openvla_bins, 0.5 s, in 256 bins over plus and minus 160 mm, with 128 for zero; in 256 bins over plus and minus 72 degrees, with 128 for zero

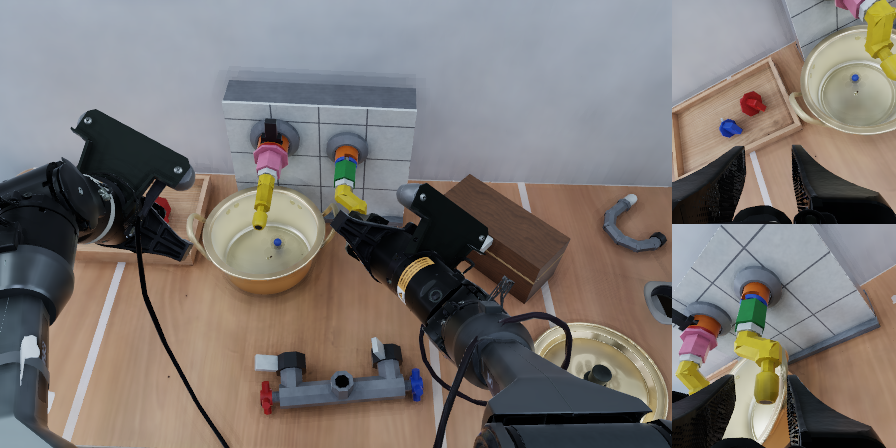R 36 4 720, -37 -40 84, 72 45 53, 36. L -222 -10 672, 1 2 100, 88 47 -1, 33. Camera 702, 0 -64 -77

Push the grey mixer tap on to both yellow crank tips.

135 151 112 132 154 106 101 126 129 128 126 127 126 93
